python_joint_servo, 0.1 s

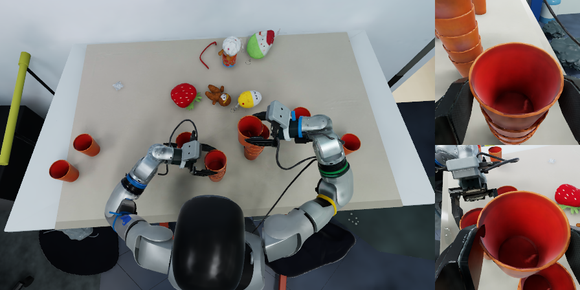R joints -66 -68 10 -7 56 62 68, 284 -113 274, 27 86 -43, 95 -30 0, 66. L joints -38 56 -20 -20 -42 31 -57, 238 -9 156, -9 -93 -35, -99 11 -1, 66. Camera 2 1 872, 38 -3 -93, -9 -100 0
right.servo_j([-1.158, -1.196, 0.168, -0.117, 0.985, 1.074, 1.178])
right.gripper.move(0.066)
left.servo_j([-0.657, 0.977, -0.340, -0.351, -0.740, 0.536, -0.996])
left.gripper.move(0.066)

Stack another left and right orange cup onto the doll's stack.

right.servo_j([-1.163, -1.175, 0.174, -0.139, 0.995, 1.078, 1.175])
right.gripper.move(0.055)
left.servo_j([-0.651, 0.977, -0.352, -0.343, -0.724, 0.518, -1.007])
left.gripper.move(0.082)
